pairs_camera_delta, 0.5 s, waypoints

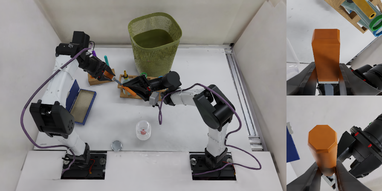R -76 -36 806, -91 27 -30, 2 -72 -70, 15. L -151 -89 853, 44 19 88, 56 -83 -10, 20. Camera 940, -1 -50 -87

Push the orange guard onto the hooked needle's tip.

R: position x=-4 y=-12 z=+6 rotation rx=-2.5 ry=+1.5 rz=+3.0 grip=-15 | L: position x=+25 y=+14 z=-17 rotation rx=-6.1 ry=+8.5 rz=-0.9 grip=-20
